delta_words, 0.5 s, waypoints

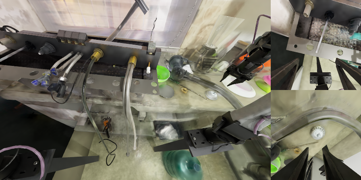R 559 337 340, 0 100 0, 58 0 -81, 35. L -490 149 226, -5 89 45, 99 -2 14, 90. Camera 463, 5 80 60, 100 -6 0

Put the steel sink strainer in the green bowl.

R left 1 down 27 near 7 tipright 1 close 1 L right 0
